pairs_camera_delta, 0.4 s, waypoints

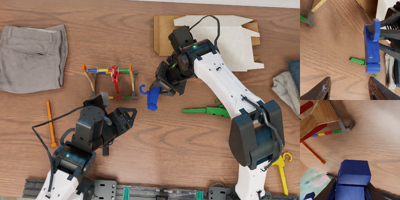R 18 -34 836, -59 40 71, 77 55 33, 29. L -62 45 784, 57 -37 73, 61 -40 -68, 41. Camera 921, 0 -30 -96

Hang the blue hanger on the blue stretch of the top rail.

R: position x=+0 y=-1 z=+0 rotation rx=+0.1 ry=-0.2 rz=+0.1 grip=-17 | L: position x=+10 y=-5 z=-4 rotation rx=+0.4 ry=+0.7 rz=+0.5 grip=+12
